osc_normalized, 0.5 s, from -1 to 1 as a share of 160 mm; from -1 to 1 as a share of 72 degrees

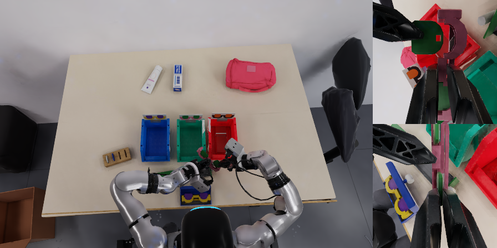R 277 -91 116, 9 74 -67, 77 -48 -42, 3. L 287 -43 112, 50 -68 -54, -9 58 -81, 9. Camera 33 38 1035, 41 0 -91, 0 -100 0

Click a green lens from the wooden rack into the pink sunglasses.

[0.001, -0.001, 0.000, 0.000, 0.000, 0.000, 1.00, 0.000, 0.000, 0.000, 0.000, 0.000, 0.000, 1.00]
